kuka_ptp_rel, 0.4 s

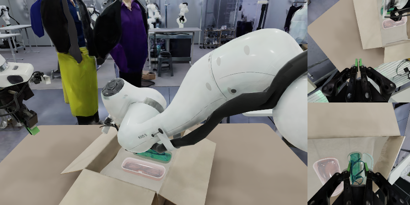R joints 42 28 6 -95 -38 129 2, 553 58 60, 42 -16 -89, 83 -32 45, 46. L joints -16 -39 13 -146 2 123 25, 413 372 223, 22 -12 -97, -49 -87 0, 7. Camera -99 -18 565, 90 3 -44, 3 -100 -2

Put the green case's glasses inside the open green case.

R: PTP_REL {A1 -0.09, A2 0.97, A3 -0.28, A4 0.02, A5 -0.39, A6 0.96, A7 0.29}
R: GRIP(33.4)
L: GRIP(7.1)
